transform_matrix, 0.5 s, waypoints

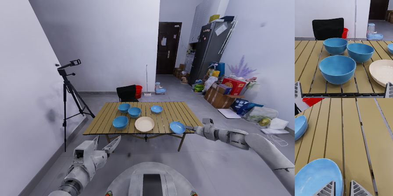R 533 -320 39, 71 34 -61, 1 -88 -48, 21. L 340 251 180, 93 -2 -36, -2 -100 2, 119. Base. Camera 37 25 629, 86 0 -50, 0 -100 0
right matrix: 0.702 0.008 0.712 0.533 -0.337 -0.877 0.342 -0.320 0.627 -0.480 -0.613 0.039; gripper: 0.021
left matrix: 0.356 -0.018 0.934 0.340 0.008 -1.000 -0.023 0.251 0.935 0.016 -0.356 0.180; gripper: 0.119
base: 0.000 0.000 0.000

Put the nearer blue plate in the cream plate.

right matrix: 0.696 0.009 0.718 0.544 -0.340 -0.876 0.341 -0.318 0.632 -0.482 -0.607 0.036; gripper: 0.000
left matrix: 0.356 -0.018 0.934 0.340 0.008 -1.000 -0.023 0.251 0.934 0.016 -0.356 0.180
